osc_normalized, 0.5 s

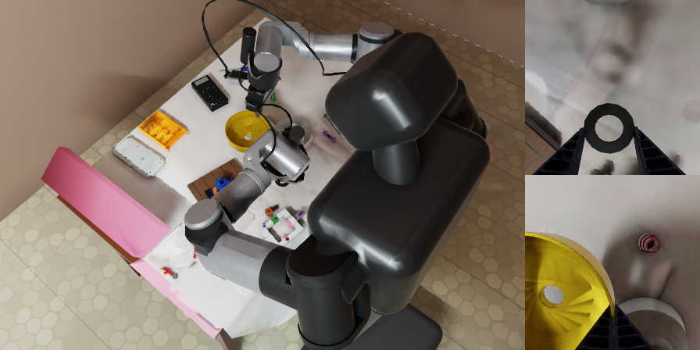R 487 -221 110, 16 9 -98, 22 -97 -6, 3. L 304 -108 57, 17 -30 -94, -89 -46 -1, 46. Camera -42 415 1153, 32 -39 -86, -78 -62 -1

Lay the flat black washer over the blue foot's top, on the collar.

[0.000, 0.000, 0.000, 0.000, 0.000, 0.000, 1.00, 0.314, 0.297, 0.093, 0.010, -0.019, 0.342, 0.25]
